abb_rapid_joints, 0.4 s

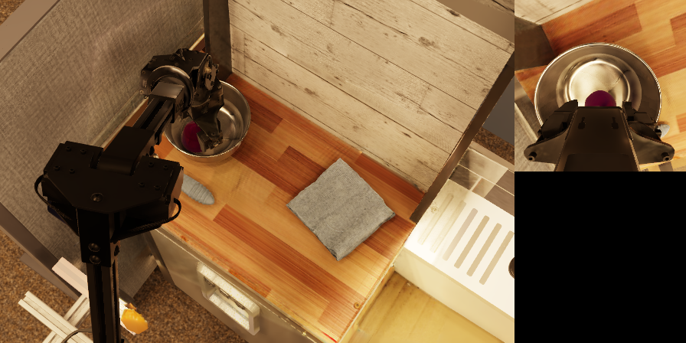R joints 25 26 12 4 52 44, 326 148 34, 2 1 -100, -37 -93 -2, 48. Camera 32 -159 856, 32 23 -92, 58 -81 0
MoveAbsJ [24.6,26.4,11.9,3.9,51.9,44.3], vmax, fine, tool0;
g_MoveTo 48.4;

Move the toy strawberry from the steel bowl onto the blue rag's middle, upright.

MoveAbsJ [24.6,25.5,12.1,4.0,51.8,44.2], vmax, fine, tool0;
g_MoveTo 22.5;
